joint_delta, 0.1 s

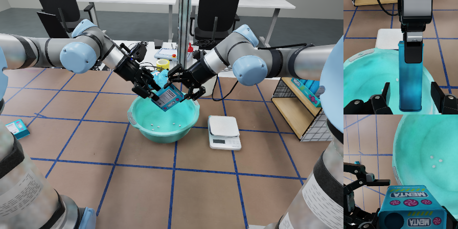R joints 98 -84 110 -123 -45 8, 474 17 249, -2 71 -71, 1 -71 -71, 81. L joints -87 -91 -114 -67 46 92, 474 74 247, 1 -70 -71, -100 -1 0, 61. Camera -111 -18 674, 74 5 -67, 7 -100 1

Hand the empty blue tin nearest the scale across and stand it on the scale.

R487492456580411462460 L568576471498536437527
